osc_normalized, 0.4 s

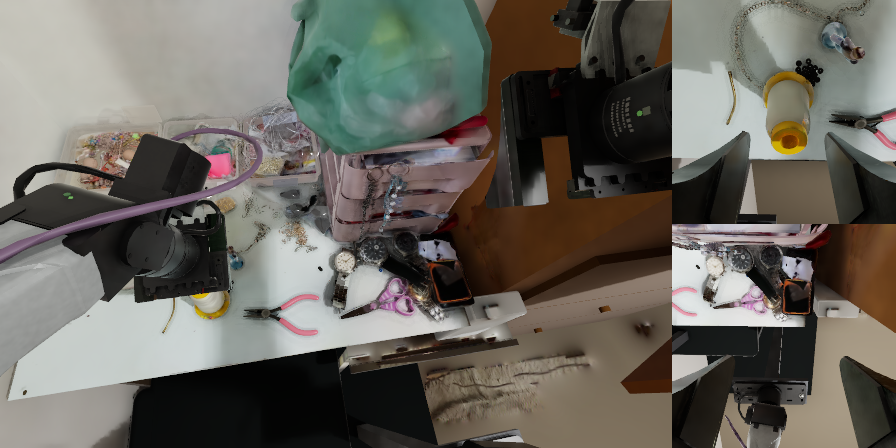R 272 -273 306, 46 1 -89, 1 -100 -1, 87. L 298 110 84, 31 1 -95, 1 -100 -1, 60. Camera 122 -27 564, 46 -14 -88, -16 -98 8

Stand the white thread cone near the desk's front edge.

[0.000, 0.000, 0.000, 0.000, 0.000, 0.000, -1.00, -0.003, 0.001, -0.077, -0.002, -0.004, 0.000, -0.41]
